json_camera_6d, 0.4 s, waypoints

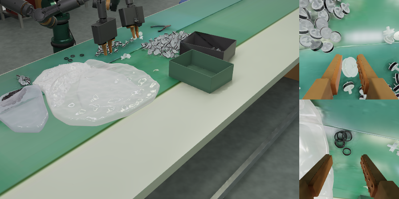R -202 -234 1800, 8 89 46, 50 -43 75, 33. L -74 -342 1991, 18 97 17, -70 24 -68, 17. Camera 826, 0 -85 -53
{"right": {"position": [-0.202, -0.234, 1.800], "rotation": [-0.864, -0.163, 0.476, 0.496, -0.434, 0.752], "gripper": 0.033}, "left": {"position": [-0.074, -0.342, 1.991], "rotation": [0.696, -0.003, -0.718, -0.696, 0.245, -0.675], "gripper": 0.017}}

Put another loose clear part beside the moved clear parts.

{"right": {"position": [-0.172, -0.200, 1.792], "rotation": [-0.919, -0.064, 0.388, 0.375, -0.438, 0.817], "gripper": 0.033}, "left": {"position": [-0.030, -0.384, 2.091], "rotation": [0.833, -0.138, -0.536, -0.472, 0.331, -0.817], "gripper": 0.003}}
